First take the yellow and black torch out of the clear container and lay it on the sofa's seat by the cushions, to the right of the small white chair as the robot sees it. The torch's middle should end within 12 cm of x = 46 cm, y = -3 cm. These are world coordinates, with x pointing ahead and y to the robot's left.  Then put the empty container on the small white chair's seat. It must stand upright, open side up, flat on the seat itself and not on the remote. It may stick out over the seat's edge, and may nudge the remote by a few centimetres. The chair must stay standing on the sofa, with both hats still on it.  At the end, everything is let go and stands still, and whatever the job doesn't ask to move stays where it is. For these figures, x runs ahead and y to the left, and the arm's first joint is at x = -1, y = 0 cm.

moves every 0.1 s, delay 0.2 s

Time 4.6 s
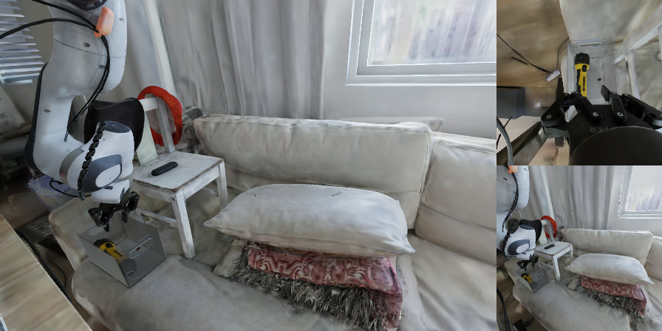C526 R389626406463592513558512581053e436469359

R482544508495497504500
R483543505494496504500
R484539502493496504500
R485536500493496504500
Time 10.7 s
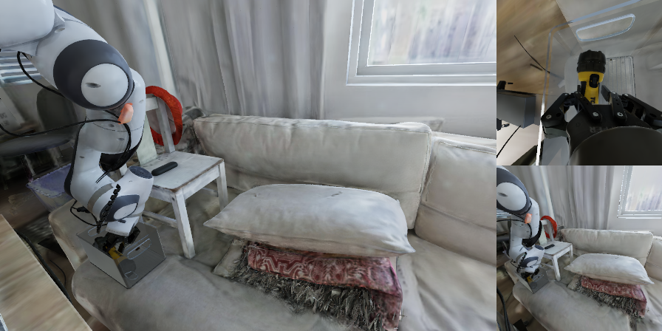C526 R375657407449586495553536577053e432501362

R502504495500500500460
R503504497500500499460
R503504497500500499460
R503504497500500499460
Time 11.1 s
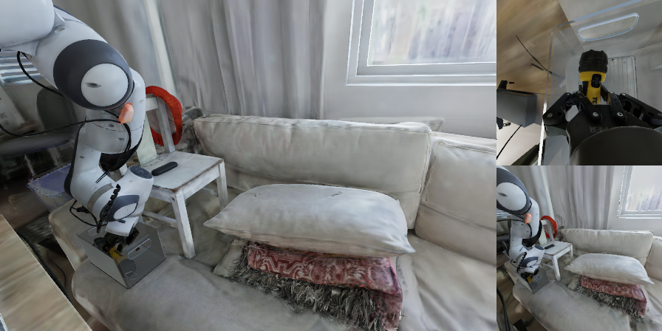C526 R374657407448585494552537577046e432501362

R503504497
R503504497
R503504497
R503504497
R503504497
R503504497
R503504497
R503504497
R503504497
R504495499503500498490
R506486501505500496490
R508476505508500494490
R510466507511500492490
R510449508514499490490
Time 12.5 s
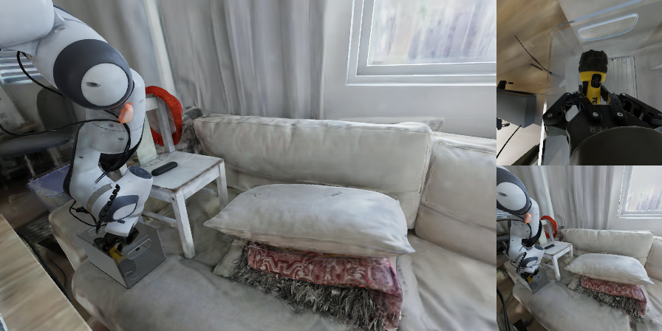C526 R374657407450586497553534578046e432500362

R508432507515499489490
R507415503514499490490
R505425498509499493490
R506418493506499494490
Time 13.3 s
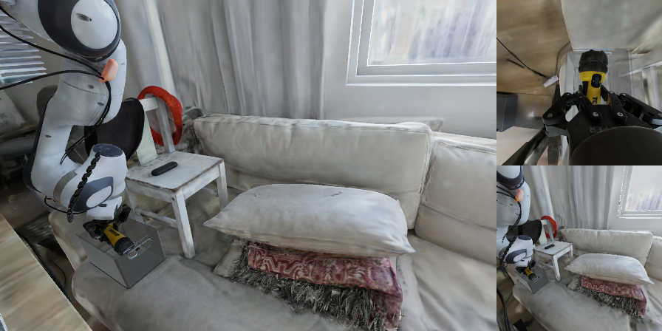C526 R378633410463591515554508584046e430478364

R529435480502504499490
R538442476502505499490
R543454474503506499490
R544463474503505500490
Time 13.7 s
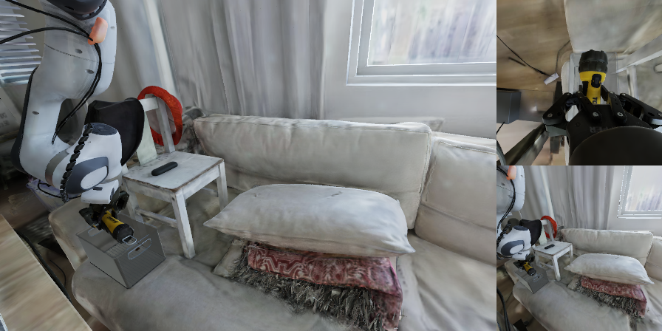C526 R385621407465592516556507583046e433466360

R543470475504504500490
R531474481504502500490
R532477482504502499490
R533479484504502498490
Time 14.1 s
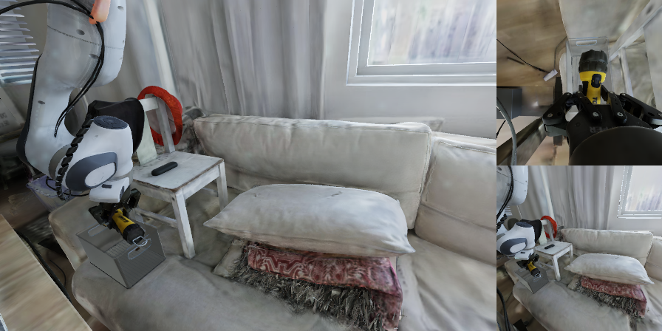C526 R399618400467592519561506579046e442461351

R538480483504503498490
R531479486504502498490
R534482487505502498490
R535485487505503498490
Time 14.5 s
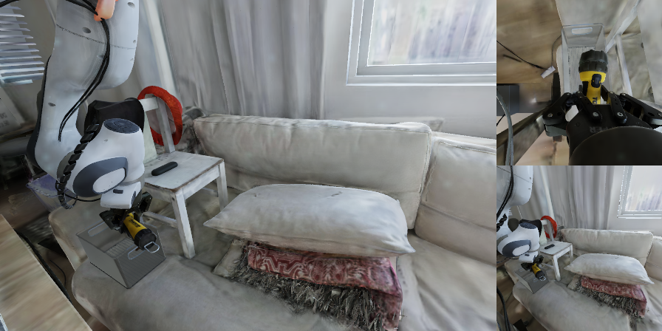C526 R409619396469593521563504578046e447461346

R539488487505503498490
R531488490505503499490
R532493493505503499490
R533499496505503498490
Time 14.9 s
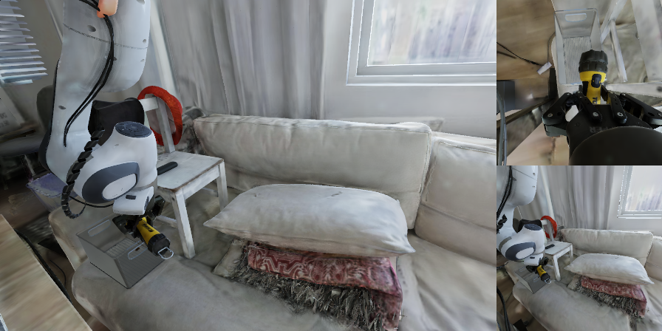C526 R421620391472593523565501576046e453462339

R537504497506503498490
R529502500505502499490
R529505501506503499490
R533509501506503498490
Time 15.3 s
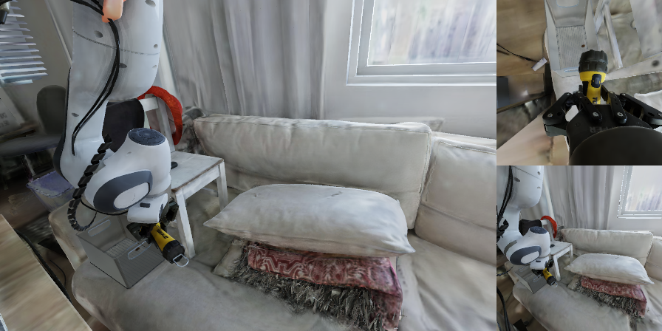C526 R430624389474593525567498574046e456465335

R539514501506504497490
R533510501505503497490
R532512503506503498490
R531513506506503498490
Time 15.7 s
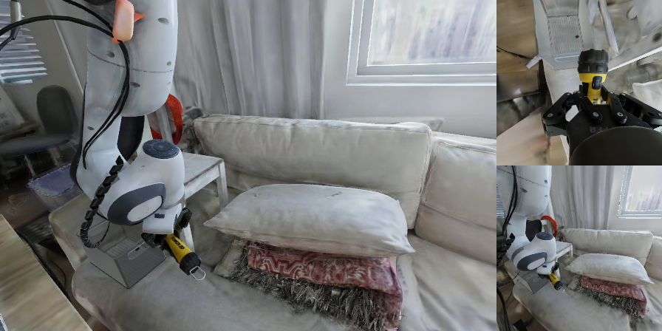C526 R440630387477593527569496572045e460471331

R534516507507504498490
R526509507506503498490
R523513507505503499490
R521518508505502499490
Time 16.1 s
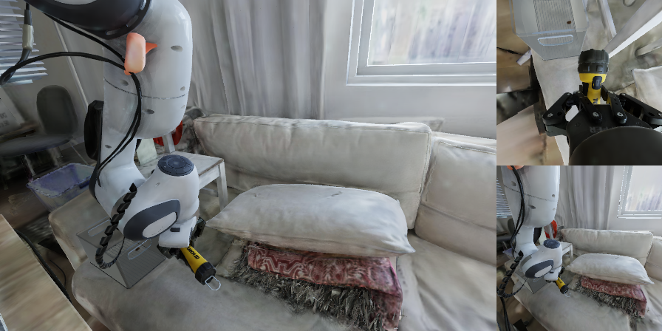C526 R449638387480593530571492570045e463479327

R519517509505502499490
R515519510505501499490
R511517510504501500490
R509514510504501500490
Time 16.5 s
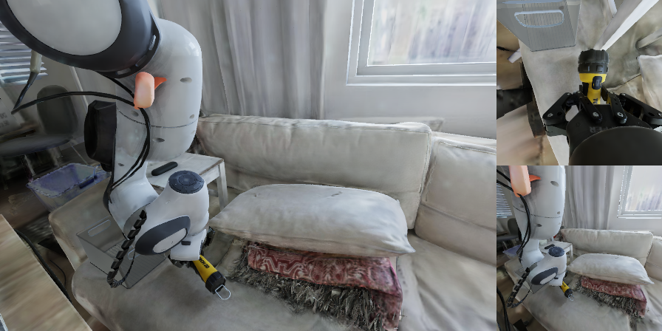C526 R454647387482593532572490569045e464488326

R508509510504501500490
R507501509503500500490
R509498508503500500490
R509497508
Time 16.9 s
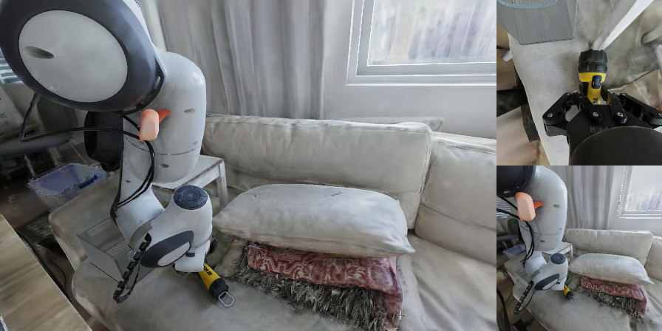C526 R454654387482593533572489569045e463496325

R508497508
R508499508
R508502508
R509505508
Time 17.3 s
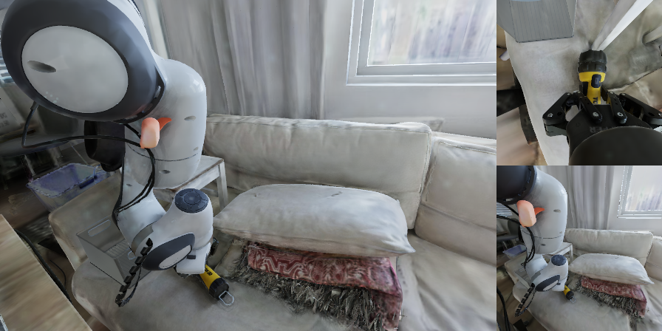C526 R454655388482593533571489569045e463497325

R509506508
R509506508
R508506508503501500490
R508506508503501500490
R508506508503501500490
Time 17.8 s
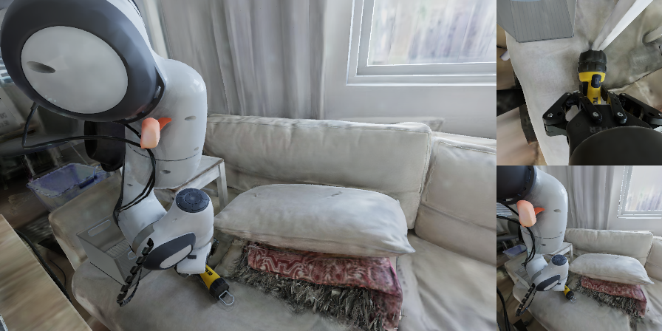C526 R454655388482593533571489569045e463497325

R508506508503501500490
R508506508
R508506508
R508506508
R509506508
R508506508
R508506508
R508506508
R508506508
R508506508503501500518
R508506508503501500518
R508506508503501500518
R507504507502501501512
R503498505
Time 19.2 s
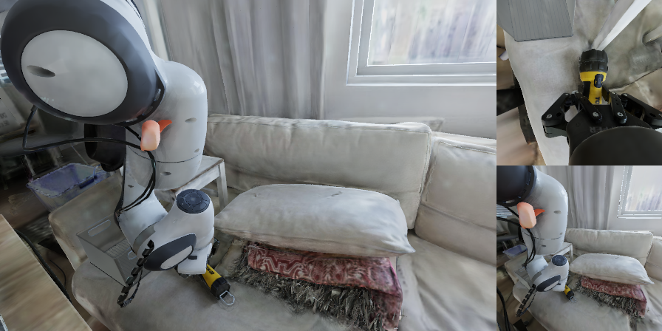C526 R456657388483593533572488569059e463499324

R500492503
R498490501
R497491500
R496492499
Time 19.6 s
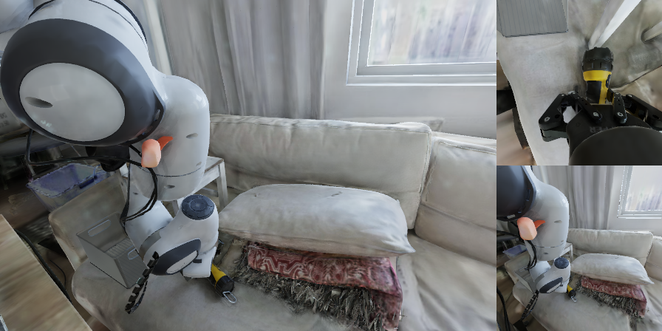C526 R457658390483592535572487568063e463502323

R496493497
R496494497
R497495497
R498496497
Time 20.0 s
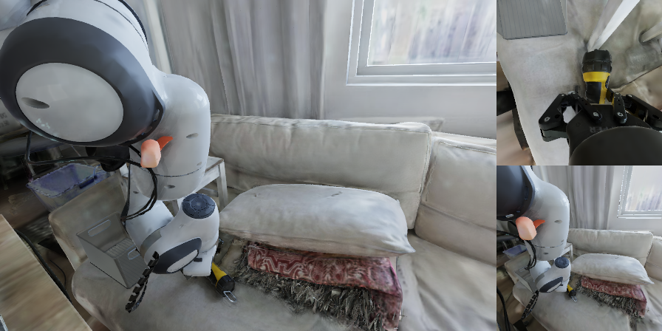C526 R457657390482592536572488568063e464501322

R500498498
hold
R502501499
R502502499
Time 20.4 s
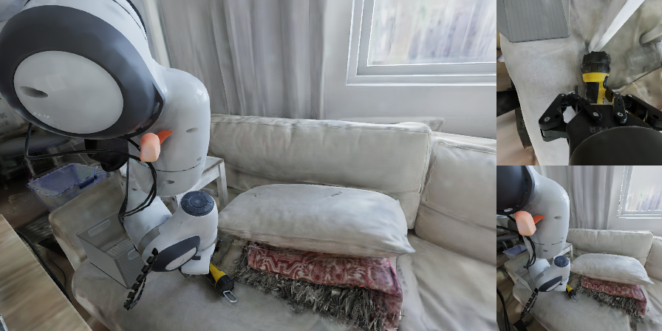C526 R456656390481592535572489568063e464500322

R502502499
R502502499
R502502499
R502502499
R502502499
R502502499
R502502500
R501502500
R500487499
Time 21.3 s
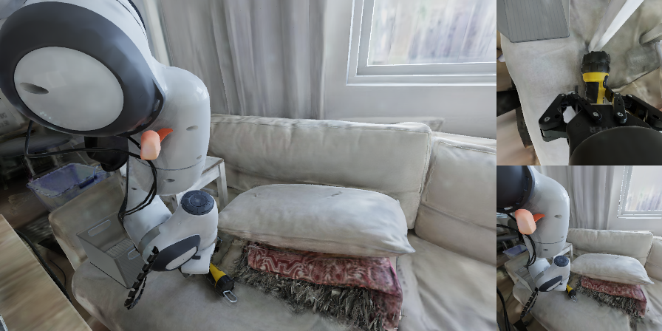C526 R456656390481592535572489569063e464499322

R498472498
R493450496500497498500
R489432495500494497500
R483434495500487494500
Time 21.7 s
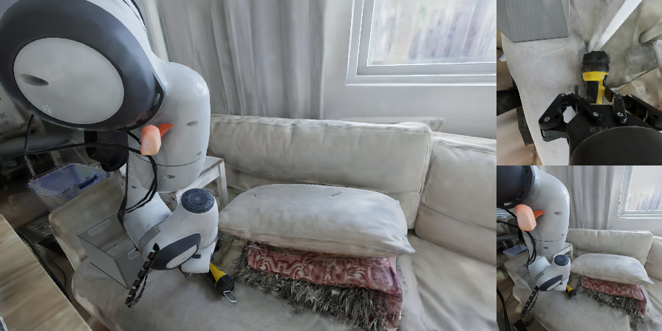C526 R456652389482592534572489569063e464494324

R480442495499481491500
R477453495499476490500
R476461497499474489500
R477465498499472490500
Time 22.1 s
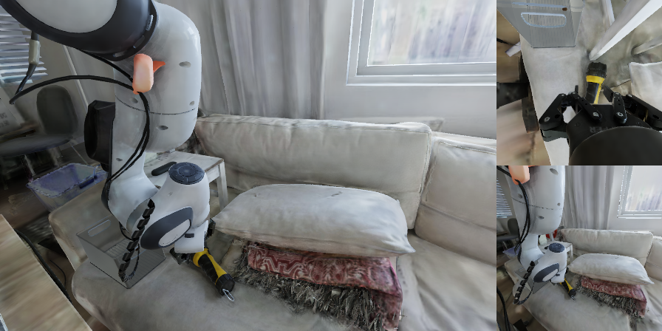C526 R453637388483594530560486579063e462479329

R479467498499472490500
R480468499499471491500
R480469499499471491500
R478472499499471492500
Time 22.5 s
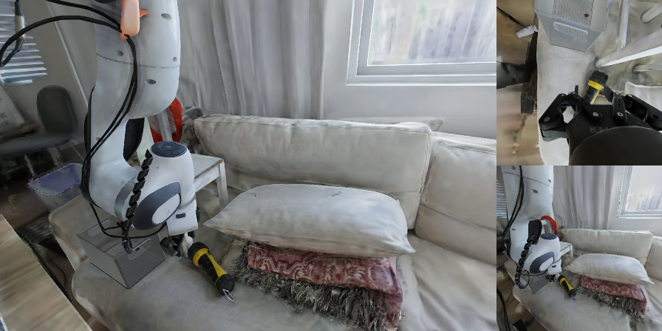C526 R447629387485596522537484592063e454467339

R477475499499470492500
R476479501498470493500
R475481502498470494500
R475485503497470495494
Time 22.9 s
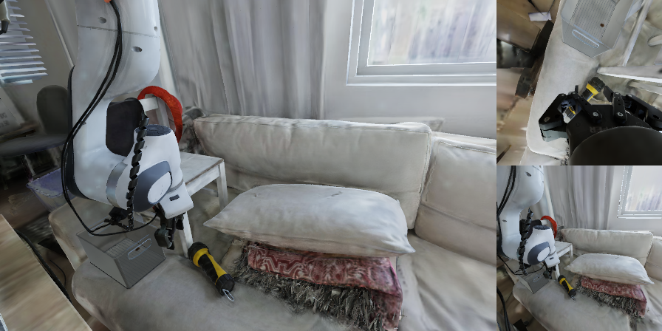C526 R441623388488598517510484598063e446459346

R475488502496469495494
R475491503496469495493
R474493504496469496500
R473496505495469496494
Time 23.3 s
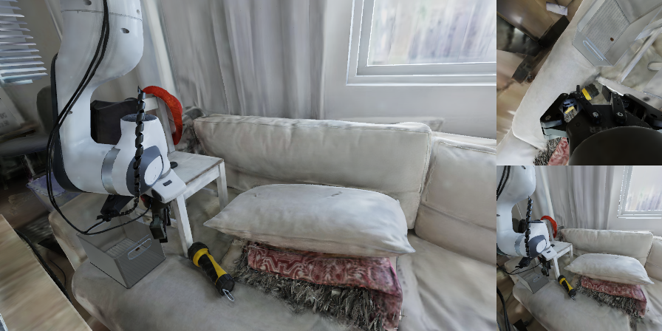C526 R434620390490599510479488597056e436454353

R473498506495469497500
R475499507495469497494
R476500509496469498500
R478500510496469498495
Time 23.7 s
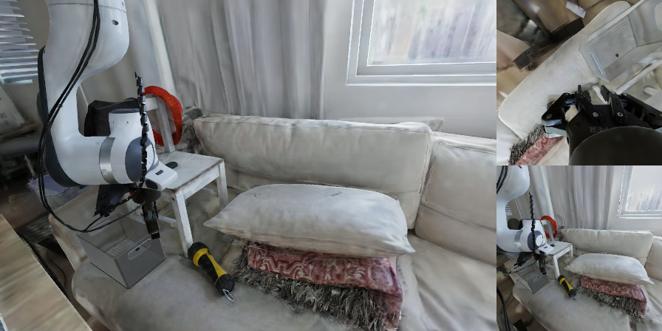C526 R426619391492600503456494590050e430452357

R479501510496471499500
R482501509497476500500
R484501509497479501500
R486501508497481501500
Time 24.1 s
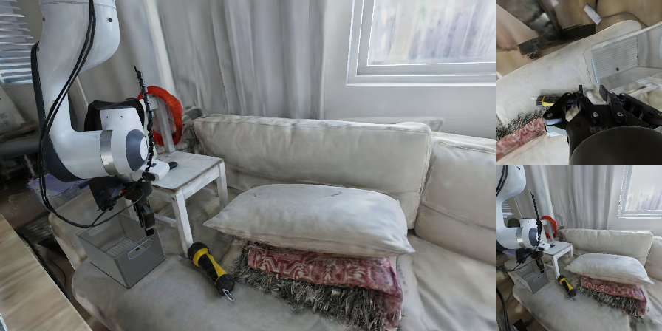C526 R420619393495600496433500575045e425451359

R487501507498483501500
R487501508498484501500
R488501506499487502500
R488501507499487502500
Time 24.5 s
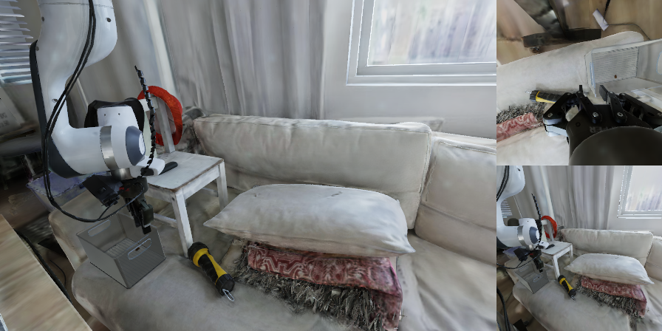C526 R417619394496600492425502566045e424451360

R487501507499486502500
R488501506499487502500
R491501506499490502500
R493502505500493502500
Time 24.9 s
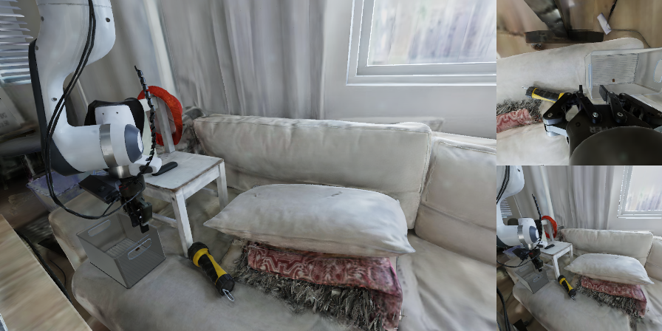C526 R415619395496599491420503559045e423451360

R495502504500494502500
R495502504500495502500
R495502504500495502500
R495502504500496502500
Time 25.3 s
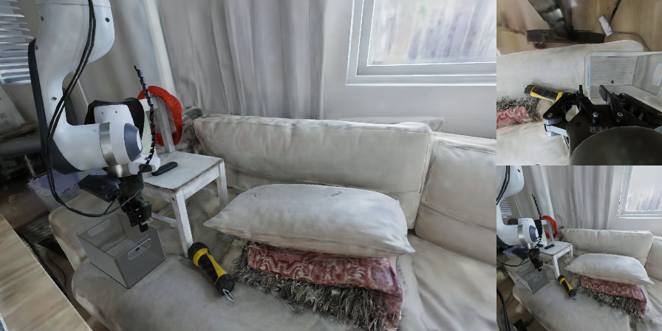C526 R415619395497599490418503556045e423451360

R497502502
R498503501
R499503500
R499503500
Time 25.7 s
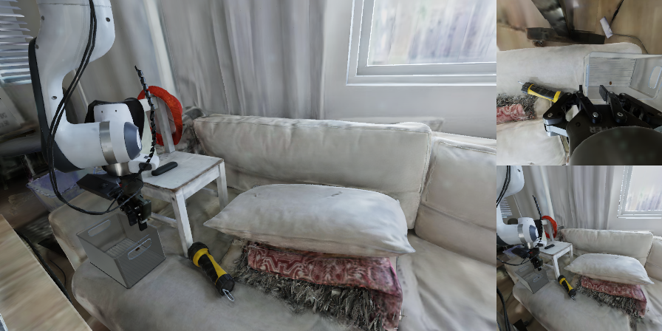C526 R414619396496599490416502554045e424451360

R499502500
hold
hold
hold
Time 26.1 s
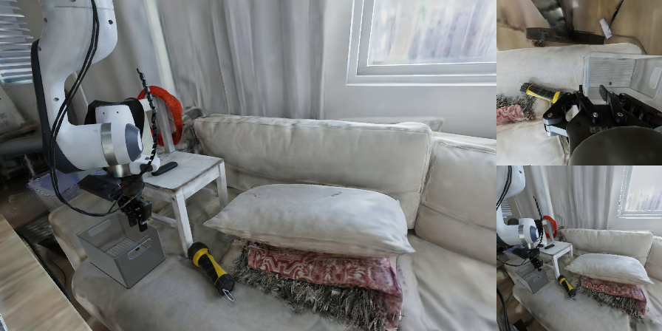C526 R414620396495599489416502554045e425453360

hold
R498514497498501499500
R496528494496501498500
R496539492495501497500
R497543493496502497500
R499540496497502497500
R501534498499502497500
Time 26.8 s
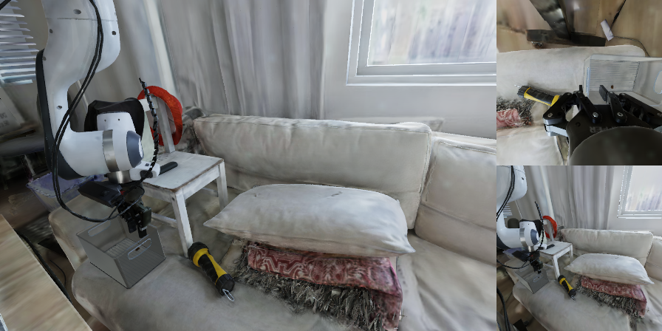C526 R412627393496599486416504554045e424458363

R502525500
R503520501
R502516503
R502514503
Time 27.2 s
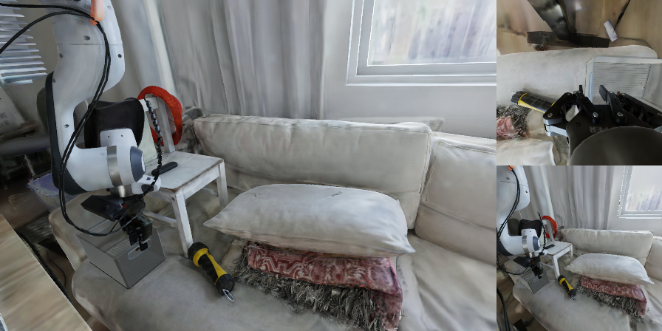C526 R412636391497598483416507554045e423466366

R501513503
R501512502
R500512502
R500511502
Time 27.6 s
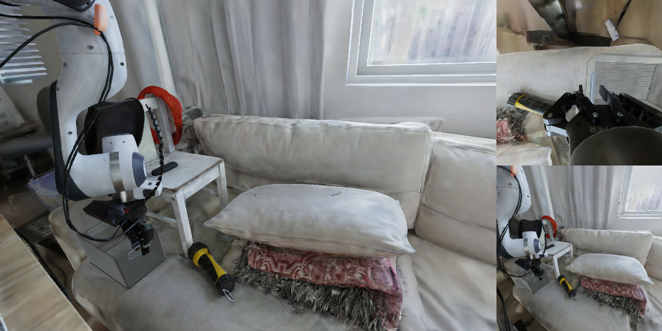C526 R412639391497598483416507554045e422469367

R501508503
R501505503
R501502503
R501501503
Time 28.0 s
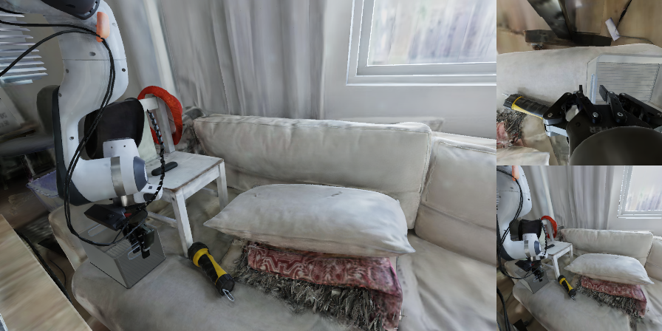C526 R412641391497598483416507554045e422471368

R501501503
R501501503
R501501502
hold
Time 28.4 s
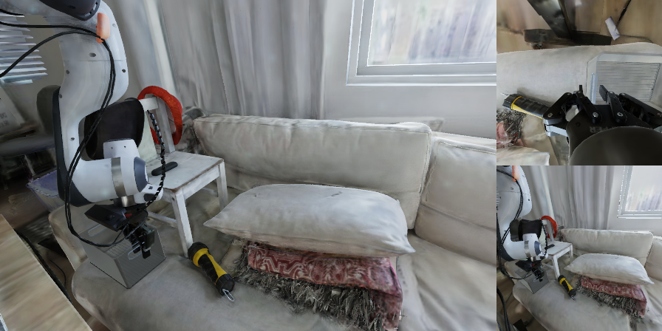C526 R412642392498599484416507555045e421472368

hold
hold
R500500500499500500460
R500500499499500500460
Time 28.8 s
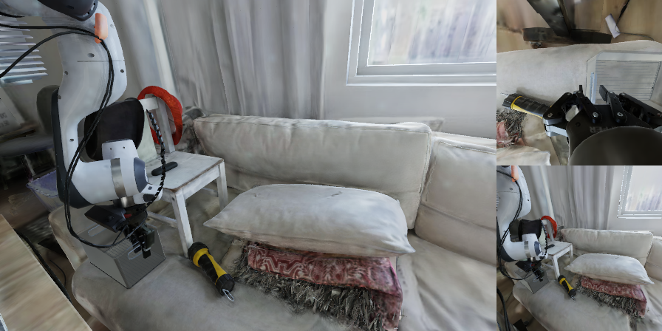C526 R412642392498599485417507555045e420472369

R500500500499500500460
R500500500499500500468
R500500500499500500476
R500500499499500500486
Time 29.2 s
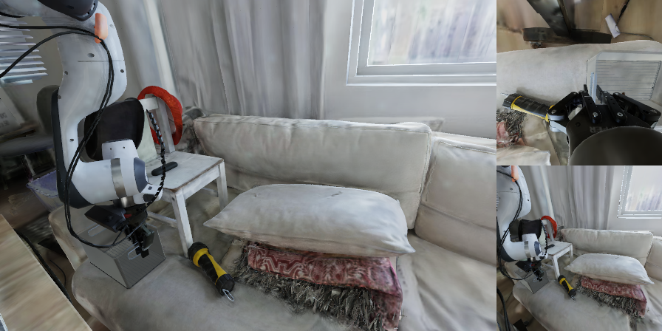C526 R412642392498599485417507555015e420472369

R499500500500500501495
R499500500500500501495
R499500500500500501495
R501486495
R503472491
R510452481
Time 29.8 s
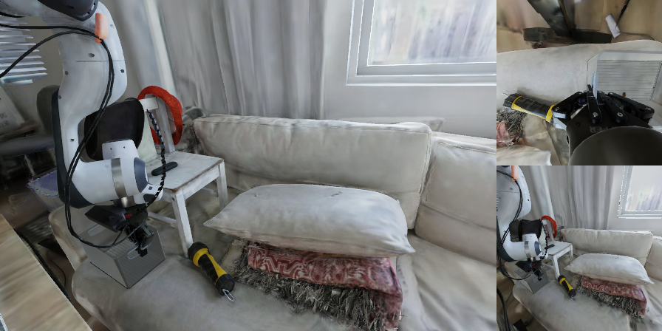C526 R413642392498599485417507555005e421470368

R517433471501500501495
R525421462502501501495
R520434467
R522433463504501501495
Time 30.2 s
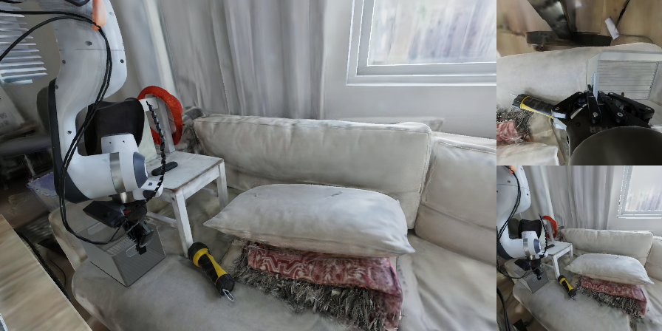C526 R416633387497599484418507556005e424463365

R522433461505501502495
R524429458506502502495
R527422458507503502495
R519436470506502501495
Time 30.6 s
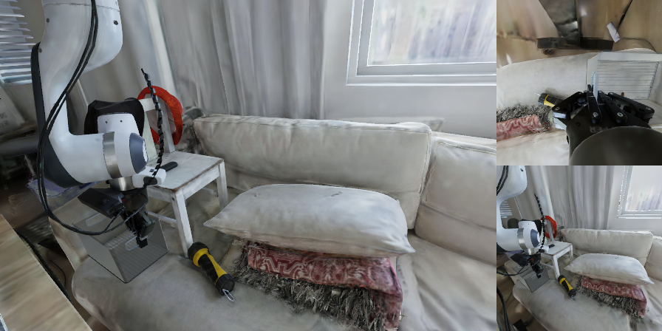C526 R424618377496599485419506559005e428448355

R517433472506503501495
R515429478505506501495
R519421479505509501495
R524413482503513500495
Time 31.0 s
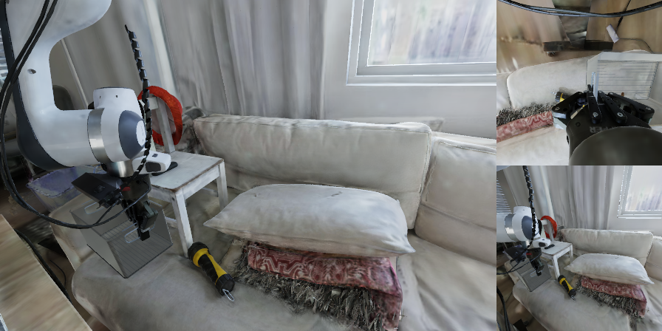C526 R432603370494599490422501563005e432433339

R519431483502509498495
R518431484500510497495
R515437491499515498495
R516437499499520498495
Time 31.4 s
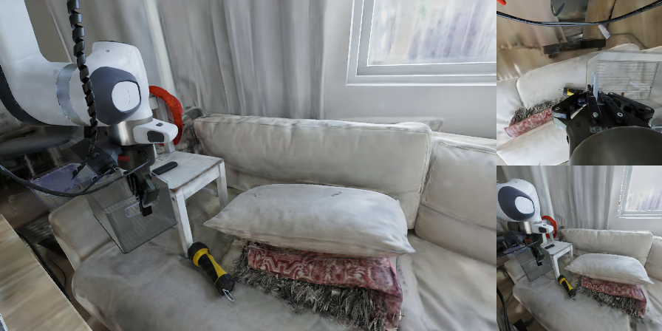C526 R439584368491599494431498572005e429420320

R518450506499523497495
R518464510499524496495
R514478515499525497495
R512487522499528498495
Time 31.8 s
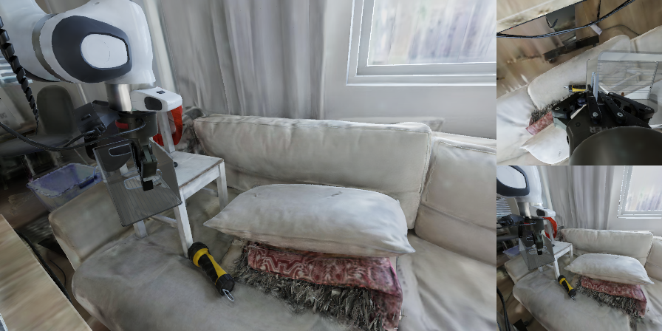C526 R444569371490599496448498585005e418412313

R509492529500529499495
R505495535500529499495
R500498540500529500495
R496500542500529501495
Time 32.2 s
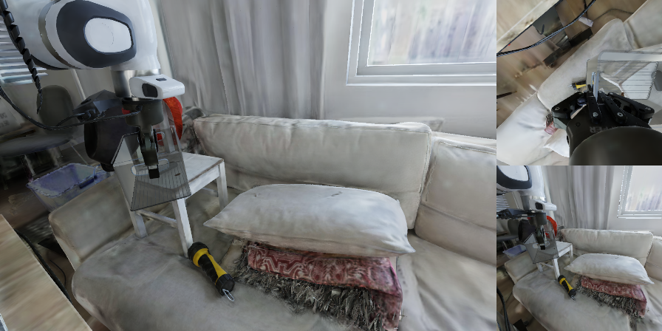C526 R446566379492600498476500597005e417412315

R491502546500529500495
R488503548500529500495
R492502536500521500495
R491502536500520500495
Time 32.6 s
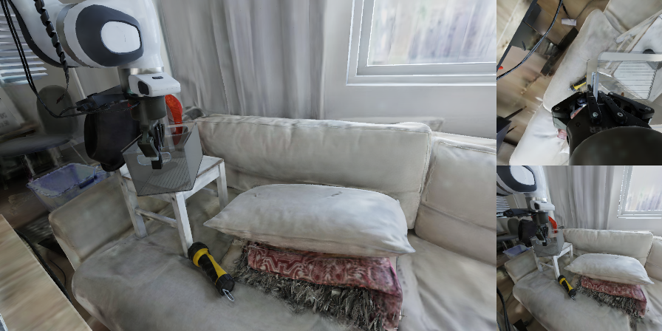C526 R443567390491600500501500600005e419414318

R491502537500521499495
R494501531500518499495
R491501536501519499495
R490501540501521498495
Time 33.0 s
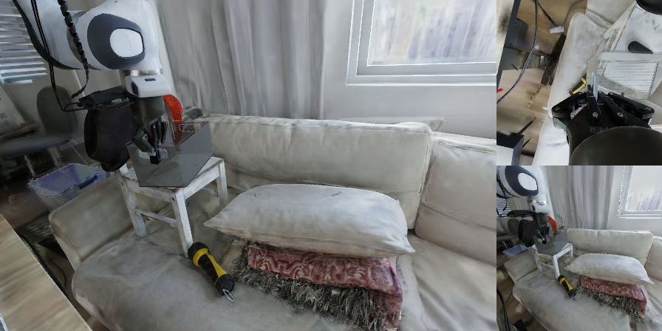C526 R438568399490599501521501598005e420417324

R493500534501517498495
R491505537501517498495
R491509536501517498495
R494510532501515498495
